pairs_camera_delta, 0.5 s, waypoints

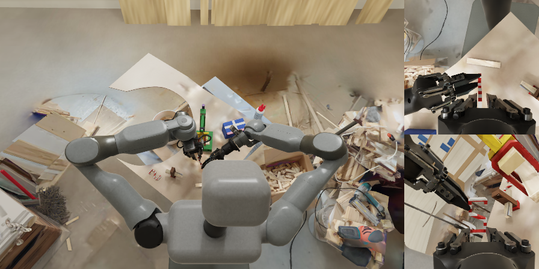R 6 154 1206, -80 59 12, -1 -21 98, 30. L -19 116 1176, 20 52 83, -96 27 6, 19. Camera 1295, -1 -47 -88

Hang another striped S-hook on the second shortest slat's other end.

R: position x=+14 y=-12 z=+3 rotation rx=+13.0 ry=+1.5 rz=+6.5 grip=-30 | L: position x=-73 y=+0 z=+3 rotation rx=-2.0 ry=-0.6 rz=-19.4 grip=+30
